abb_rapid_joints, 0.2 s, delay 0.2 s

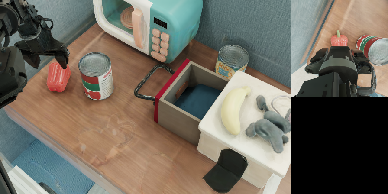R joints 50 16 9 -10 55 21, 248 263 74, 17 0 -98, 52 -85 9, 49. Camera 23 -168 597, 44 36 -82, 63 -77 0
MoveAbsJ [49.9,15.9,9.3,-9.8,55.3,20.8], vmax, fine, tool0;
g_MoveTo 49.3;

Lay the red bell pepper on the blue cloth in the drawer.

MoveAbsJ [49.3,16.5,11.5,-10.6,54.3,20.9], vmax, fine, tool0;
g_MoveTo 49.6;
